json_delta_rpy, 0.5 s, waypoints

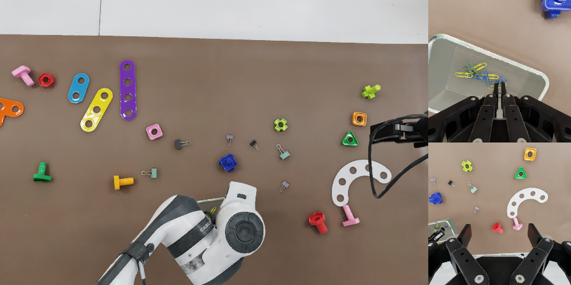R 539 -356 346, -2 1 -100, -8 -100 -1, 87. L 367 -50 48, -1 1 -100, 50 -87 -1, 7. Camera 451 16 883, 15 -3 -99, 1 -100 3

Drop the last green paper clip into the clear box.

{"left": {"position": {"x": -1.6, "y": 0.3, "z": 4.9}, "rotation": {"roll": -0.4, "pitch": -0.5, "yaw": 1.5}, "grip": 0.00}}
